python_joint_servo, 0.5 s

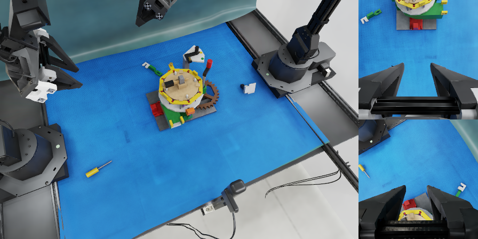R joints -14 4 -6 -1 47 17, 128 39 314, 18 66 -73, 88 -44 -18, 31. L joints 4 -45 35 -1 64 6, 14 226 298, 3 -58 -82, -100 1 -5, 37. Camera -331 135 646, 42 -20 -89, -39 -92 2
right.servo_j([-0.242, 0.066, -0.102, -0.021, 0.814, 0.304])
right.gripper.move(0.031)
left.servo_j([0.074, -0.785, 0.618, -0.023, 1.114, 0.108])
left.gripper.move(0.037)

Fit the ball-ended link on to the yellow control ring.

right.servo_j([-0.312, 0.245, -0.233, -0.002, 0.981, 0.385])
right.gripper.move(0.032)
left.gripper.move(0.038)
